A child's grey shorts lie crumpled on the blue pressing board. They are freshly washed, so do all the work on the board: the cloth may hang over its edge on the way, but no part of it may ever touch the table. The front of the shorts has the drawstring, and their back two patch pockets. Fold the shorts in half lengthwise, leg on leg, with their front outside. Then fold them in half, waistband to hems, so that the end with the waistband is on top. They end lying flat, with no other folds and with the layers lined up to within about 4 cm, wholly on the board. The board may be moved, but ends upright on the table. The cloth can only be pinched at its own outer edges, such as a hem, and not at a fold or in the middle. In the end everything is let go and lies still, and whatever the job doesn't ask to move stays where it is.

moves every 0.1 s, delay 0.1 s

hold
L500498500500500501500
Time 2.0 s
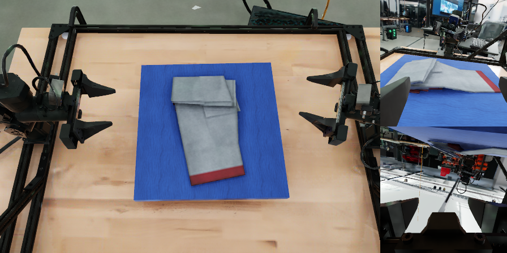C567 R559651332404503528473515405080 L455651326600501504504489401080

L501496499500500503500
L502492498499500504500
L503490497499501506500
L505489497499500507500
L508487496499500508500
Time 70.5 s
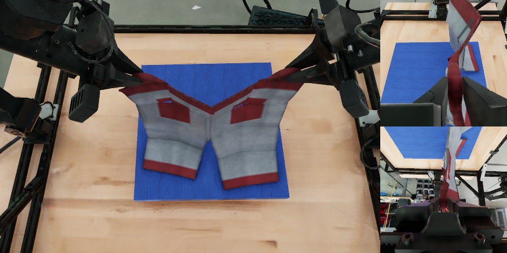C567 R535600313422563500501502400012 L477601312578563502500502400011

R501481477500500504490 L499480476500500496490
R501489484 L500490483500500497490
R501495487 L500494487
R501495486499500501490 L499494487500500498490
R501496488 L500495487
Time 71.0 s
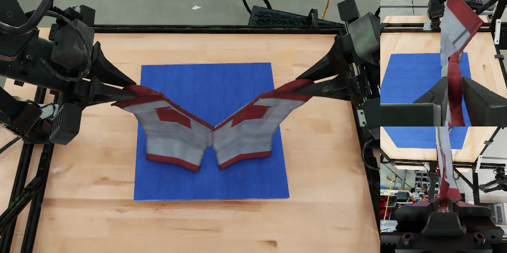C567 R536594303420560500501502400012 L477595303581559502500503400011

R500496487 L500496487
R500496486 L500495486500500498490
R500497486 L500496487
R501497487 L501497487
R501498488 L501497489
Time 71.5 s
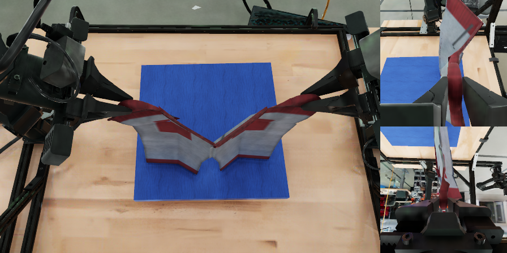C567 R535593297419559500501502400012 L477593296582557502500504400011

R500497489500500501490 L500497489500500499490
R499498493 L500498493
R500499494 L500498494
R500499494 L500499493
R501499492 L500499492
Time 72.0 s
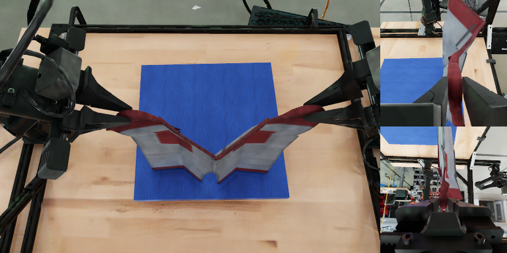C567 R535592292419558501501502400012 L477592292582557502500504400011

R500500492 L500499493500500499490
R500500494 L501499494
R500500494 L500499495
R500499495 L501500494
R500499495 L501500495
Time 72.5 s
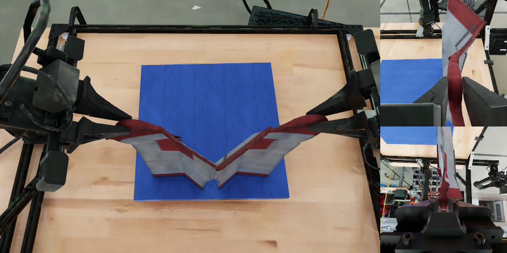C567 R535591289419558501501502400012 L477592289583556503500504400011

R500500495 L500499495
R500500495 L500499496
R500499495 L500499496
R500499496 L500499496500500499490
R500499496 L500499496
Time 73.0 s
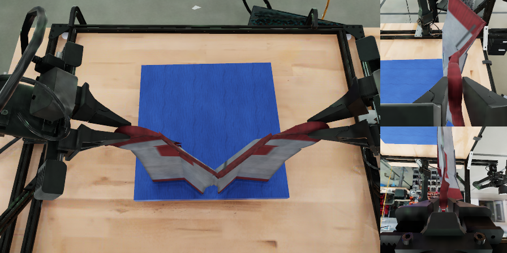C567 R536591287419558501501502400012 L477592287583556503500505400011

R500500495 L501500496
R499500495 L501499496
R500499495 L501499495
R500500497 L500499496
hold
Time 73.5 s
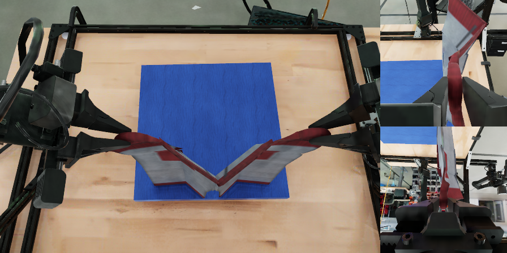C567 R536591285419558501501502400012 L477592284583555503500505400011

hold
hold
hold
hold
hold
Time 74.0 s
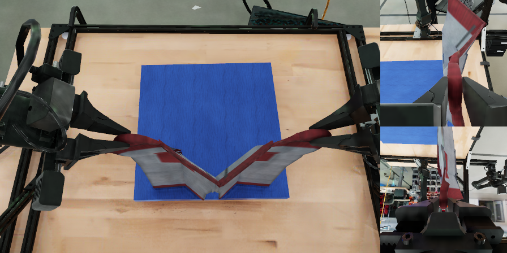C567 R535591285419558501501503400012 L477592284583555503500505400011

hold
hold
hold
hold
hold
hold
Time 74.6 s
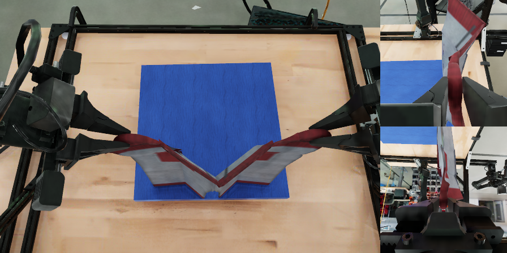C567 R535591285419558501501503400012 L477592284583555503500505400011

hold
hold
hold
hold
hold
hold
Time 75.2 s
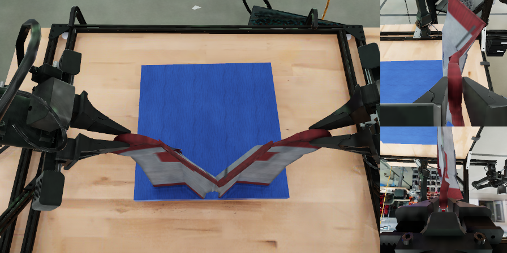C567 R535591285419558501501503400012 L477592284583555503500505400011

hold
hold
hold
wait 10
R502502505500500501490 L498503506
R504504511500500502490 L495505511
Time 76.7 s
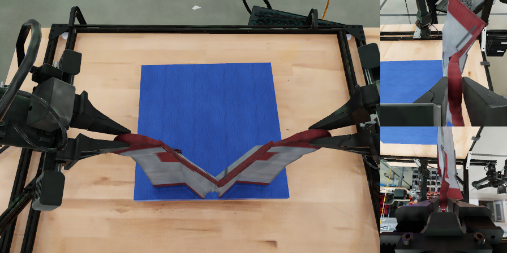C567 R536592285419558501501503400012 L477592285583555503500504400011

R505505513 L494505512
R505505513500500502490 L494505512
R505506512 L495506512
R504506511500500501490 L495506512
R502506511 L497507511
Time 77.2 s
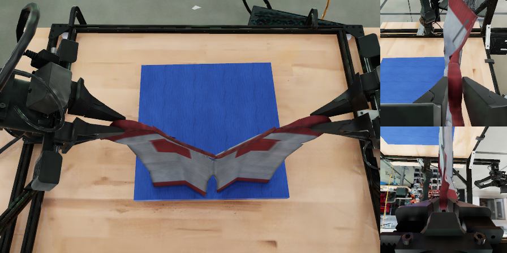C567 R538594292417556501500502400012 L474595292583555503501504400011

R501508512 L499509512
R501508512 L500509512499500501490
R500508512 L499508512
R500508513 L499508512
R500508512500499499490 L500509512
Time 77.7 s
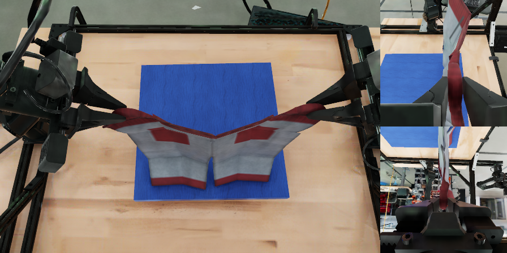C567 R539598298417556501500502400012 L474599298583556502501503400011

R500508512 L500509512
R500506509 L500506508500500501490
R500507508498500499490 L499507508498500502490
R500508510497500499490 L499509509497501502490
R500509511496500498490 L500510511497501501490
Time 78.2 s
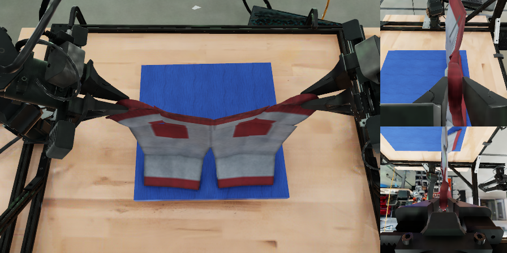C567 R539602304418558500500499400012 L474603303582558501501500400011

R500509510497500498490 L500509511497501501490
R500510511497500498490 L500509511496500502490
R500509511496499499490 L499509511496500502490
R500509511496499499490 L500510511497500501490
R500506506 L500506507
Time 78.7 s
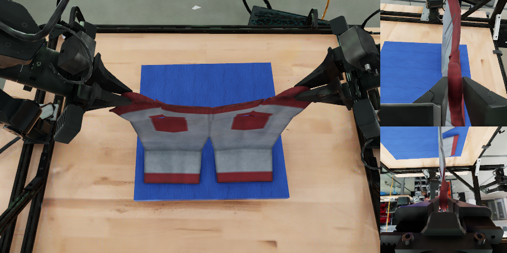C567 R539607309420560495500492400012 L474607309580560497501494400011

R500506506498500499490 L500506506498500501490
R500507508497500499490 L500508508497500501490
R499510511497500498490 L500511511496501502490
R499510511497499498490 L500511511496501502490
R499510510497499498490 L500510511496500502490
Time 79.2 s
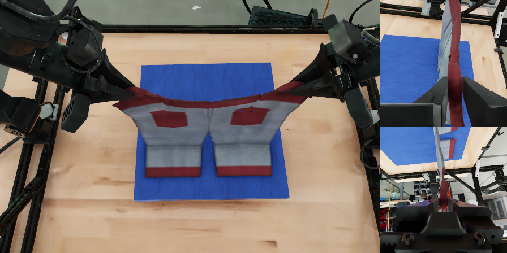C567 R539612314422562493499488401012 L474612313578562494501488401011

R500509510496500499490 L499511510497500501490
R500511510497500498490 L499511510497501501490
R499506507 L500506506
R500506507498499499490 L500506506497501501490
R500509508497499499490 L500508508497500501490
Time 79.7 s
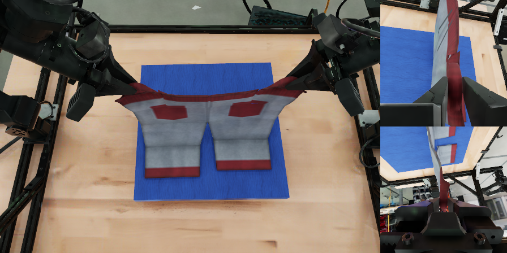C567 R539616319423563490499483402012 L473616318577563491501484401011

R499511510496499499490 L500511510496500502490
R499509510496499499490 L500510510496501501490
R500509510496499498490 L501511511496501501490
R500510510496500498490 L500511510497501502490
R499511510496500498490 L500510510497501502490
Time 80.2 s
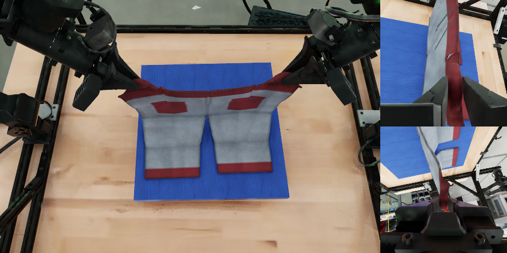C567 R539621324425564484499475403012 L473621323576564486502476403011

R499507507 L500506507
R500506507498499499490 L500507506497501501490
R500508508497499499490 L500508508497500501490
R499510510496499499490 L500511511496500501490
R499511510497499499490 L500511509496501501490
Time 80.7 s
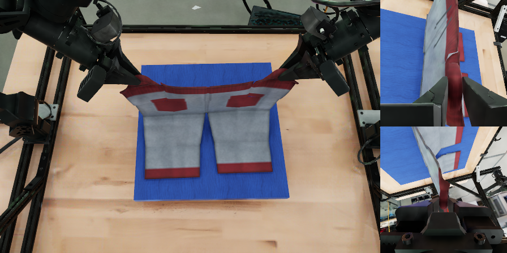C567 R539625328426565480499469405012 L473625327574565482502471404011

R499511510497499498490 L500511510496501502490
R499511510496499498490 L500510509496501501490
R499509508496499499490 L500510509497501501490
R500507507 L500508507
R500506506498500499490 L500506506498500501490
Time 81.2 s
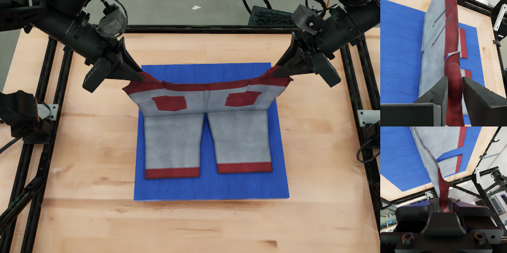C567 R539630333428565475500464407012 L473630332573565477501466406011

R499506506 L500507506497500501490
R499507506498500499490 L500507507497501501490
R500506505498499499490 L501506506
R500505504498499499490 L501506505498501501490
R500504504 L500505504
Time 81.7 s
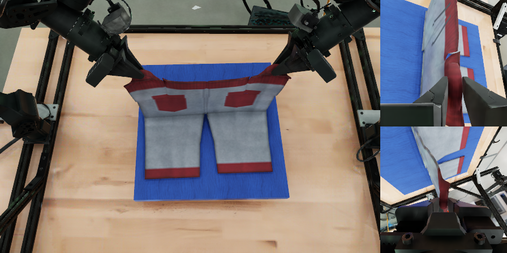C567 R539633336429565473499461408012 L473632334572565474501462408011

R500504504498500500490 L500504504498500500490
R500505503 L500505503
R499504503498499499490 L500504503
R500503503 L500504503499501501490
R500502503 L500504503
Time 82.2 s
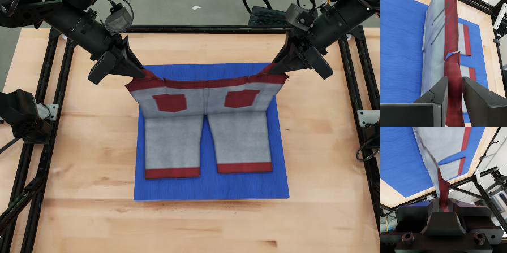C567 R539635338430565471499458409012 L473634336571565472502459409011

R499503503 L500503504
R499504502498500500490 L500503503499500501490
R500504503 L501504503
R500503503499500499490 L501504503498500501490
R500504503 L500504503
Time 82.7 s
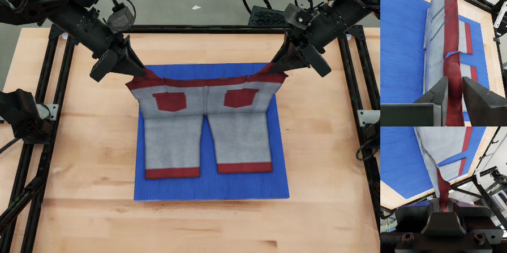C567 R539636339430565470499456410012 L473636338570565471502457410011

R500503503499499499490 L500504503
R500504503 L500504503499501500490
L500502502
hold
hold
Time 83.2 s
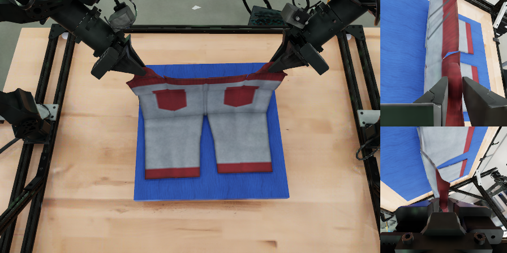C567 R539637340431565468499456410012 L473637339570564470502456410011

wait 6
R499502505498500500490 L500502505498500501490
R499504511496500499490 L500504511497500501490
R499505514496499499490 L501506514496500501490
R499505513497499499490 L501505514496501501490
R499506513496499499490 L500506513496501501490
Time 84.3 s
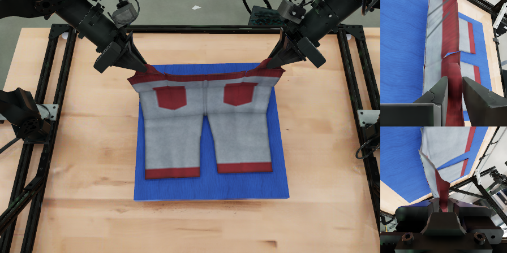C567 R539639345432564465500451413012 L473639344569564466502451413011

R499505514496500499490 L500505514497501501490
R499505514496500499490 L500505514496500501490
R500503508 L500503509
R500505507498499499490 L500504507498501500490
R499506509497499499490 L501506509497501500490
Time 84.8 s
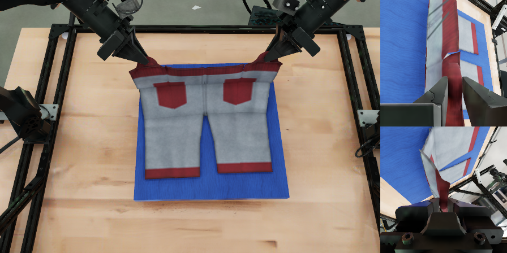C567 R538642350433563460499446416012 L473641349568563462502446416011

R499508512496499499490 L500508512496501501490
R499508512496499499490 L500507512496501501490
R499508512496499499490 L500508513496500501490
R499508512496499499490 L501508513497500500490
R499507511497500499490 L501507510497501500490
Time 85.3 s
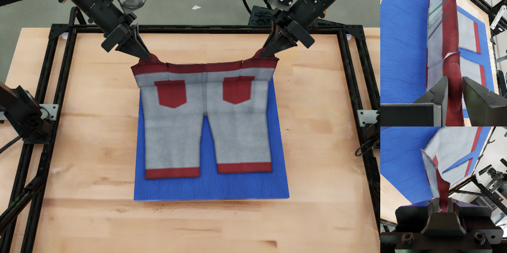C567 R538646356435561455500440420012 L474646355567561457502441420011

R499508509497500499490 L500507509497501500490
R499509509497499499490 L500509510497500501490
R499511509496499499490 L500511511496500501490
R499510510496500500490 L501510511496500500490
R499511510496500500490 L501511510496501500490
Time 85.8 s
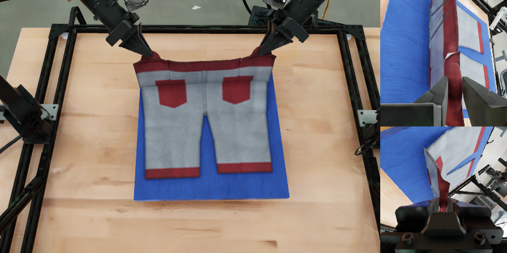C567 R538651361436559451499435424012 L474650360566558453502436423011

R499511510496499499490 L500510510496501501490
R499510510497499499490 L500511510496501501490
R499506505 L500506506
R499507505498500500490 L501507505
R499510506497500500490 L501510506498500500490
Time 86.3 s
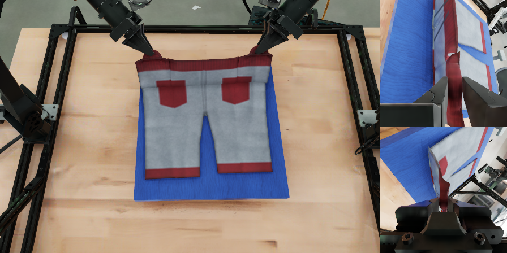C567 R538656364437557447499431427012 L474655363565556449502432427011

R499512507497500500490 L501512507496500500490
R499512507497500500490 L501512507497500500490
R499512507497500499490 L501512507497500500490
R499512507497500499490 L501512507497500500490
R499510506497499500490 L501510507
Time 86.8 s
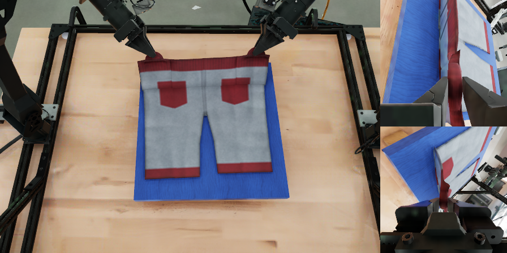C567 R537662368437554444499427431012 L474661367565553446502428431011

R499506504 L500506505499500500490
R499506503 L500506503498500500490
R499508503499500500490 L501507503
R499509503 L501508503499500499490
R499508502498500500490 L500508503498500500490
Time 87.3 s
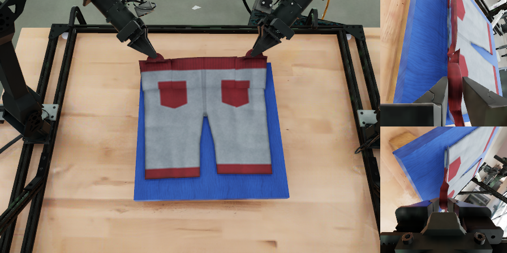C567 R537666369437552442499425433012 L475665368565552445502426433011

R499507502 L500507503
R500506502498500500490 L500505503
R500505502 L501505502499500500490
R500505502 L501506501
R500505502 L500505502
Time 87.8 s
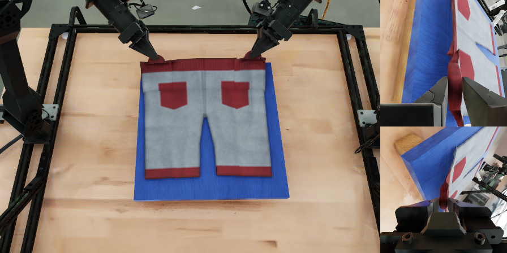C567 R537669370437551441500424435012 L475668369565550443502424435011

R500505501499500499490 L500504502499500500490
R500505501 L500504502
R499504501498500500490 L500504502
R499503502 L500504502
R500504502 L501504501499500500490
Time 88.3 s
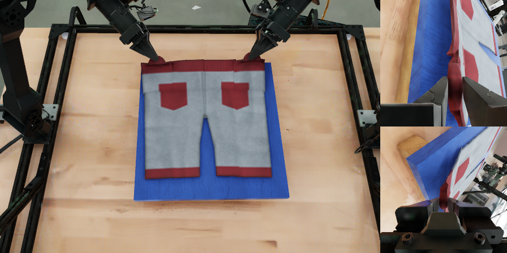C567 R537671371437550440500423436012 L475670370565550443502424436011

R500504501 L501504501
R500504501 L500504502
R499504501499500500490 L500504502
R500504501 L500504502499500500490
R500503501 L500503501
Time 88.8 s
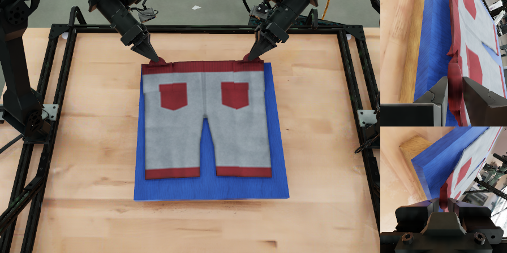C567 R537673371437548439500422438012 L475672371565549442502423437011

hold
hold
hold
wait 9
R500498501500500500525 L501499500500500500525
R500498500500500500525 L500498500500500500525
